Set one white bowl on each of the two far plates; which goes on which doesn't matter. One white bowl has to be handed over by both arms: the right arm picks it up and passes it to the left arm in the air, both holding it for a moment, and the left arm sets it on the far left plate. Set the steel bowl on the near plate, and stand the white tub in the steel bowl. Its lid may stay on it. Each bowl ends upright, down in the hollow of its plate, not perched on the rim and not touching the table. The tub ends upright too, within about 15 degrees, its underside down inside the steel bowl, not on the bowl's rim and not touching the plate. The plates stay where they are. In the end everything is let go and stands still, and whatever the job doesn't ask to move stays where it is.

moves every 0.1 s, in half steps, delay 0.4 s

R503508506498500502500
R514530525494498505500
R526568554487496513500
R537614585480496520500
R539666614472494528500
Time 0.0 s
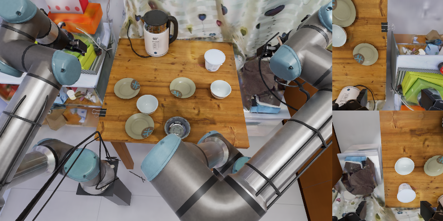C558 R596636396504588547400501507087 L409641405498589545400497502088

R531718633465492531500
R519684606470494526500
R503716607466492527500
R486744601462492527500
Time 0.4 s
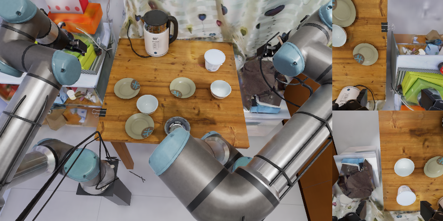C558 R599643402499590543400497505087 L409641405498589545400497502088

R483700579470494522500
R468728574466492521500
R453738560464492519500
R442746549462492519500
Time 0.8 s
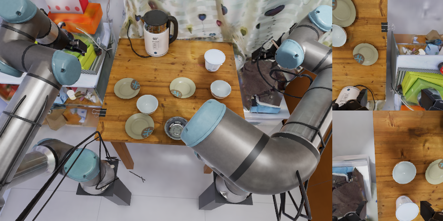C558 R602666416487594530401485504087 L409641405498589545400497502088

R449694532471494514500
R450672520473494512500
R461628511479496508500
R471588506486498505500
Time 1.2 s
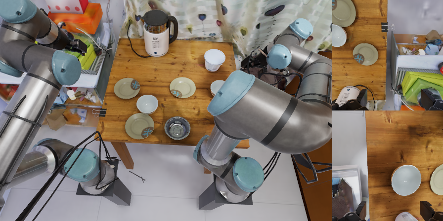C558 R599693425477596516403476503087 L409641405498589545400497502088

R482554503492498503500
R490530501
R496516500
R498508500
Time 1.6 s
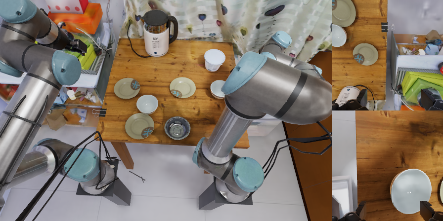C558 R593715429472596504404472504087 L409641405498589545400497502088

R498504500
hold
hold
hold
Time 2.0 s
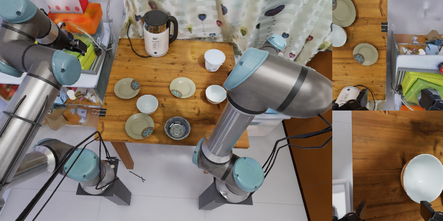C558 R591720429471596501404471504087 L409641405498589545400497502088

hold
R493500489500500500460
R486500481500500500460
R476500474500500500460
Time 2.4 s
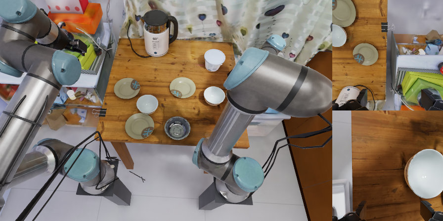C558 R591720429471596501404471504087 L409641405498589545400497502088

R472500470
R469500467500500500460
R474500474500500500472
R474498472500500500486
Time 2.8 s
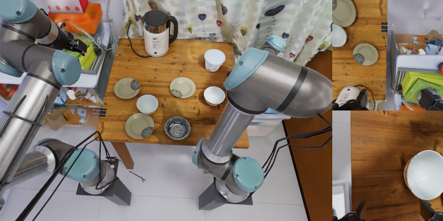C558 R590721428471596501404471504082 L409641405498589545400497502088

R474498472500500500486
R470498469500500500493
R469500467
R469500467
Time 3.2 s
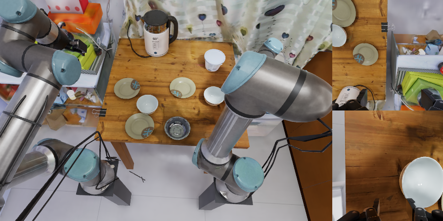C558 R587721424471596501404471504044 L409641405498589545400497502088

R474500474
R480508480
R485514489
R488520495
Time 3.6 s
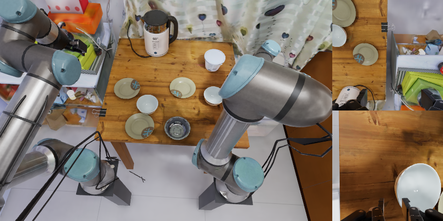C558 R584721421471596500404471504033 L409641405498589545400497502088

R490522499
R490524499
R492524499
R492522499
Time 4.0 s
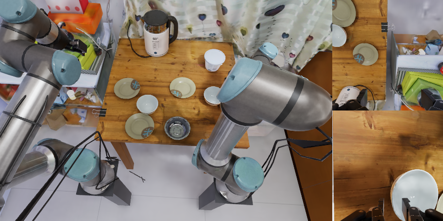C558 R581722418471596500404471504033 L409641405498589545400497502088

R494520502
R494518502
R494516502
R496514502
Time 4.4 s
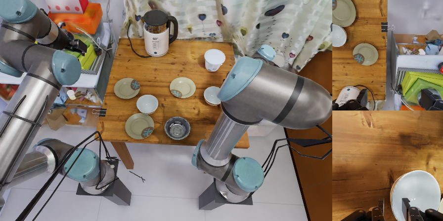C558 R580725418471596501404471504033 L409641405498589545400497502088

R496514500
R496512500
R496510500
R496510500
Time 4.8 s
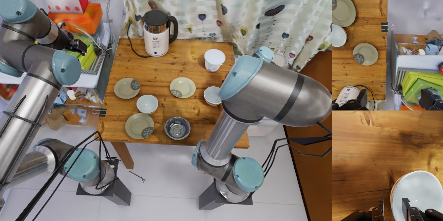C558 R579727418471596501404471504033 L409641405498589545400497502088

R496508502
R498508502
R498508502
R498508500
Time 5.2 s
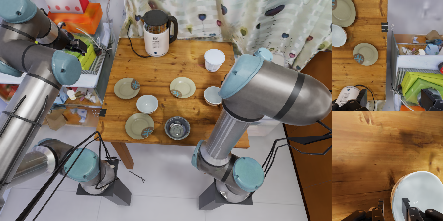C558 R579729418471596501404471504033 L409641405498589545400497502088

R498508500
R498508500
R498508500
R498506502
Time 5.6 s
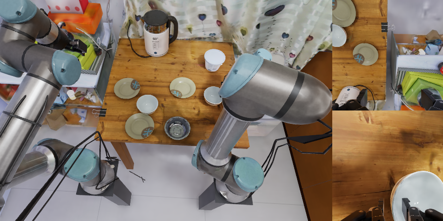C558 R578730418471596501404471504033 L409641405498589545400497502088

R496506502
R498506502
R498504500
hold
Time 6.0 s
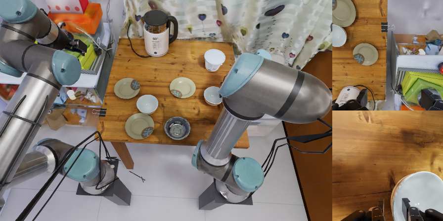C558 R578731418471596501404471504033 L409641405498589545400497502088

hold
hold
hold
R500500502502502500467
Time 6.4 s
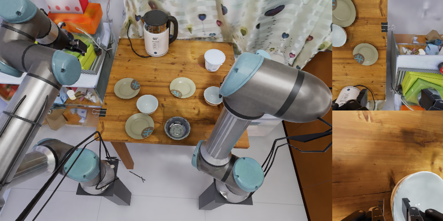C558 R578731418471596501404471504033 L409641405498589545400497502088

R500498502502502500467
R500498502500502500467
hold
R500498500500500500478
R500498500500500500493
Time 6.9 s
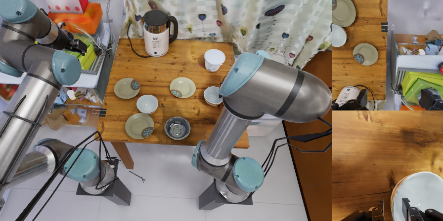C558 R578732418471596501404471504033 L409641405498589545400497502088

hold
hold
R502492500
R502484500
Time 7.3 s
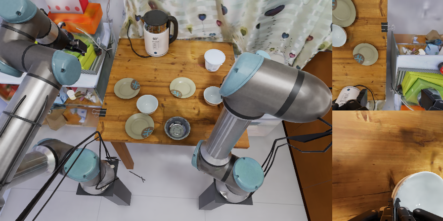C558 R577732418470596501405470505004 L409641405498589545400497502088

R500468500
R498454502
R494436502
R490424503
R490434501
R492450501
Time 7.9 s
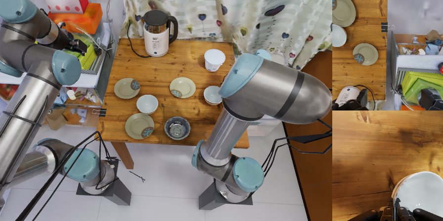C558 R577729418470596501405470505004 L409641405498589545400497502088

R494470502
R496484500
R498492500
hold
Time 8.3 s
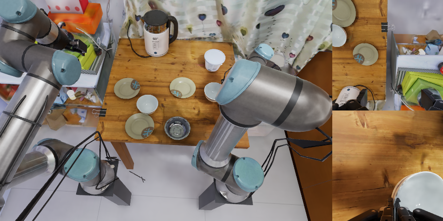C558 R577722418471596501405471504004 L409641405498589545400497502088

hold
hold
hold
hold
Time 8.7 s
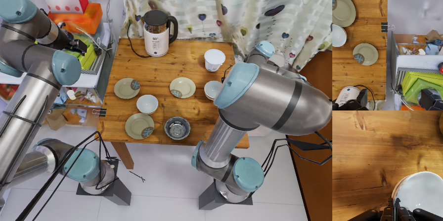C558 R576719418471596501405471504004 L409641405498589545400497502088

R487498509
R450490526
R394480549500500498496
R324468568
R257456576500500496496
R292464559
R253458548
R229454530
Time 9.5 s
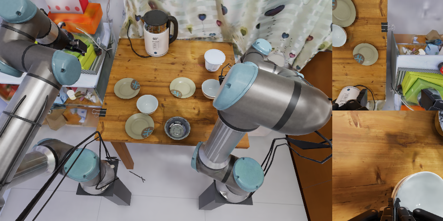C558 R571718421471596501404471504004 L409641405498589545400497502088

R280464518
R263462505500500502496
R278466490
R313470485
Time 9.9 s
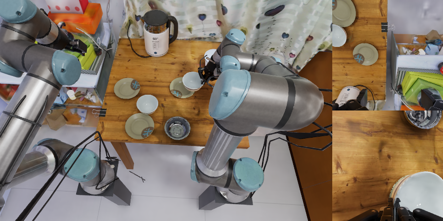C558 R544713429472596501404472504004 L409641405498589545400497502088

R365480485
R417488489
R456496494
R478498498
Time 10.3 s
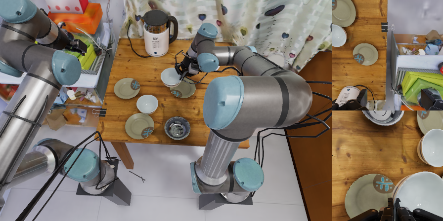C558 R516708430472596501404472504004 L409641405498589545400497502088

R490500499
hold
hold
R504502500
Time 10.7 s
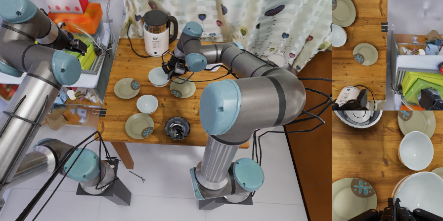C558 R503706429471596501404471504004 L409641405498589545400497502088

R504502500
R504502500
R504502500
hold
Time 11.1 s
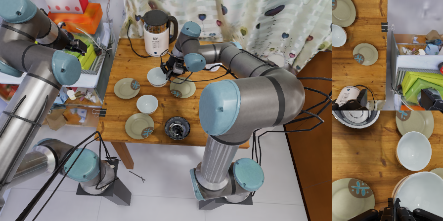C558 R501705429471596501404471504004 L409641405498589545400497502088

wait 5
L513508511498502498500
L553534538491504491500
L610572573479508482500
L674620607466510473500
L655606593470508477500
L694642602460510473500
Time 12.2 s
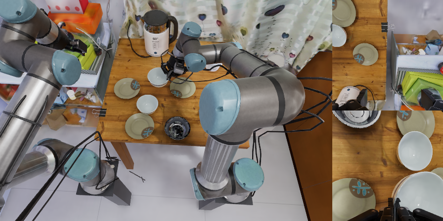C558 R502706429472596501404471504004 L410641405498589545400497502088

L723674599454510470500
L684646575462508475500
L703672567456506472500
L703682551454506474500
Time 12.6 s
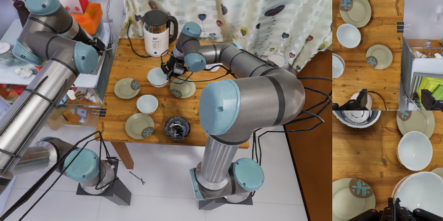C558 R502706429472596501404471504004 L425652415508593535400506506088

L660644535463504481500
L649642524465504483500
L615612515473502488500
L580578509481502490500
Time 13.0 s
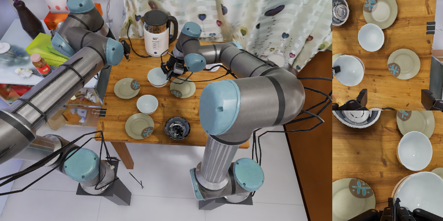C558 R502706429472596501404471504004 L449671426519596518402519507088

L550550504487500493500
L528526502492500495500
L514512501
L508506501
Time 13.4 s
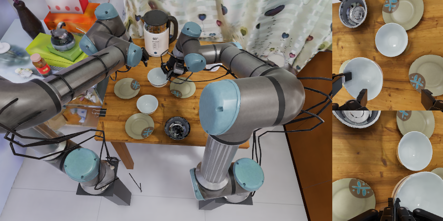C558 R502706429472596501404471504004 L467688429527596503404527505088

L504502500
hold
hold
hold
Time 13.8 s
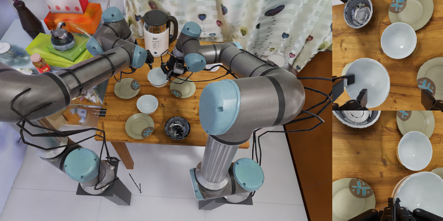C558 R502706429472596501404471504004 L472693430529596499404529504088

hold
L504508500500500502460
L510518501500500502460
L514526501500500502460
L514530499
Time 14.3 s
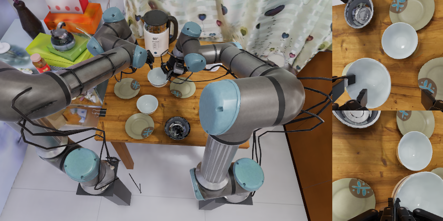C558 R502706429472596501404471504004 L472693430529596498405530504088

L514532497500500500460
L512530497500500500472
L512528499500500500485
L510526499500500500485
